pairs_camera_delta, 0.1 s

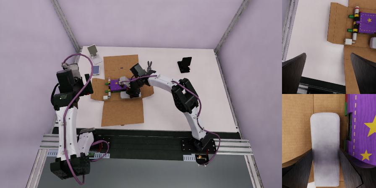R -72 -2 1029, -67 42 61, -12 -87 47, 49. L -320 -29 820, -15 -35 93, 98 -17 10, 86. Camera 930, 0 -49 -87

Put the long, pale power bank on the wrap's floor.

R: position x=+2 y=+7 z=+11 rotation rx=-1.0 ry=+1.1 rz=-0.1 grip=-44 | L: position x=+0 y=+0 z=+0 grip=+1
